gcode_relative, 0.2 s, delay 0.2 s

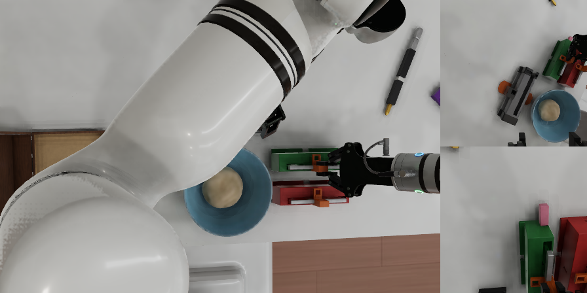R 264 -156 76, -1 49 -87, -100 -2 0, 11. L 355 45 285, -18 -10 -98, -86 -47 21, 58. Camera 303 205 854, 0 -22 -98, 1 -98 22

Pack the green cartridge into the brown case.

T1 G91 G1 X0.0 Y0.4 Z0.2 A0.3 B0.0 C0.5 S0.0
T2 G91 G1 X0.0 Y0.0 Z0.0 A0.0 B0.0 C0.0 S58.7
